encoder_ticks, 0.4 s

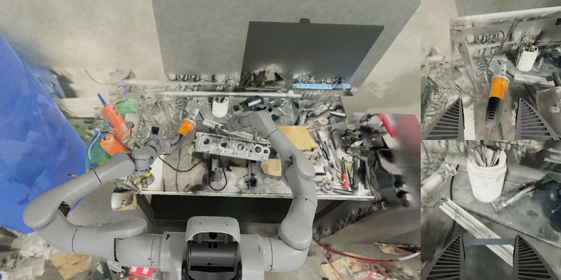R joints 15 -28 -63 -68 93 -58 -34, 727 -97 88, 51 15 -85, 28 -96 0, 93. L joints 12 88 44 -141 -112 25 48, 571 219 226, 77 -13 -62, -17 -99 0, 95. Camera -110 16 1275, 53 0 -85, 3 -100 2
2221,1730,1328,1277,3107,1389,1658,93,2182,3050,2546,441,770,2335,2598,95

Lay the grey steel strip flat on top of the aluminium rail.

2224,1732,1324,1281,3104,1393,1661,92,2182,3050,2546,441,770,2335,2598,96
